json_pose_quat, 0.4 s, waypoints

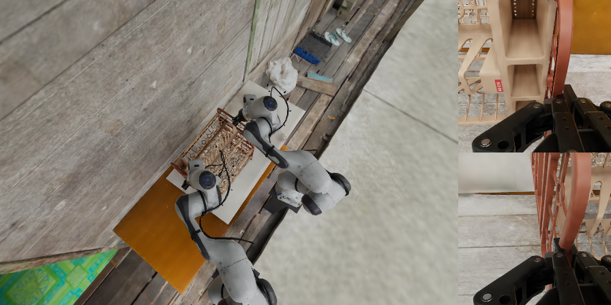R 472 -340 491, 50 3 -87, -1 100 2, 7. L 466 73 469, 46 0 -89, -2 100 -1, 7. Camera 119 186 1576, 22 -30 -93, -80 -60 0
{"right": {"position": [0.472, -0.340, 0.491], "rotation": [0.259, -0.004, 0.966, 0.012], "gripper": 0.007}, "left": {"position": [0.466, 0.073, 0.469], "rotation": [0.239, -0.010, 0.971, -0.001], "gripper": 0.007}}

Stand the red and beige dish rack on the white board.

{"right": {"position": [0.479, -0.342, 0.465], "rotation": [0.244, -0.017, 0.970, 0.005], "gripper": 0.000}, "left": {"position": [0.464, 0.076, 0.463], "rotation": [0.242, -0.008, 0.970, 0.001], "gripper": 0.000}}
